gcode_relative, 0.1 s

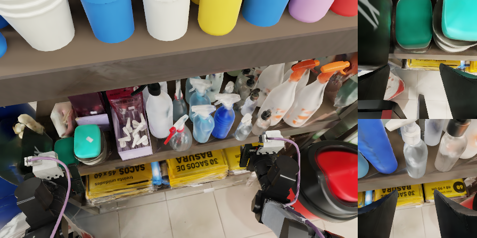R 346 -262 77, 94 13 -31, 13 -99 -1, 57. L 212 324 67, 82 30 -50, 32 -95 -4, 81. Camera 20 -30 816, 49 1 -87, 6 -100 2

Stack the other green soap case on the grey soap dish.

T1 G91 G1 X0.0 Y0.0 Z0.0 A0.0 B0.0 C0.0 S57.5
T2 G91 G1 X0.0 Y0.0 Z-2.4 A0.0 B0.3 C0.1 S80.5
